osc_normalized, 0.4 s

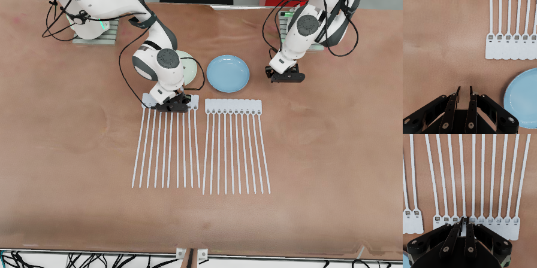R 397 -83 18, 0 0 -100, -2 -100 0, 11. L 269 359 41, -1 0 -100, -1 -100 0, 27. Camera 860 20 1022, -31 1 -95, -2 100 1

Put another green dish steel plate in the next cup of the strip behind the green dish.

[0.000, 0.000, 0.000, 0.000, 0.000, 0.000, 0.75, 0.000, 0.000, 0.000, 0.000, 0.000, 0.000, 0.40]
